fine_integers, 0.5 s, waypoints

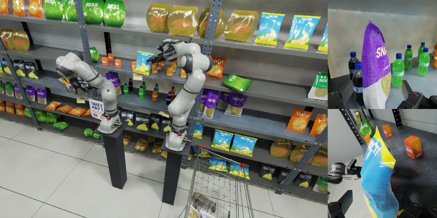R 441 106 881, 12 88 -45, 88 -31 -37, 83. L 378 626 568, 84 -53 -14, -53 -85 0, 83. Camera -1075 -414 1415, 81 18 -56, 26 -96 6
44092,10580,88106,-18716,-10317,-7771,8275,37786,62554,56797,20497,-5847,17762,8332

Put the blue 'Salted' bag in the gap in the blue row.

44805,14004,86341,-18678,-10353,-7760,8277,37786,62563,56794,20497,-5831,17769,8362
